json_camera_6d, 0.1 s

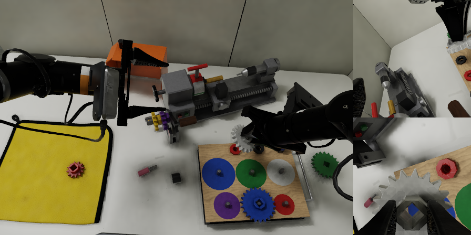R 166 38 601, -45 17 88, 80 51 31, 24. L -31 -61 534, 97 7 24, -6 100 -2, 81. Camera 708, 0 -51 -86
{"right": {"position": [0.166, 0.038, 0.601], "rotation": [0.394, -0.843, 0.367, 0.801, 0.511, 0.312], "gripper": 0.024}, "left": {"position": [-0.031, -0.061, 0.534], "rotation": [0.240, -0.008, -0.971, -0.062, 0.998, -0.024], "gripper": 0.081}}

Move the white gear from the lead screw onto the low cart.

{"right": {"position": [0.211, 0.066, 0.611], "rotation": [0.093, -0.961, 0.262, 0.954, 0.161, 0.253], "gripper": 0.000}, "left": {"position": [-0.031, -0.061, 0.534], "rotation": [0.240, -0.008, -0.971, -0.062, 0.998, -0.023], "gripper": 0.082}}
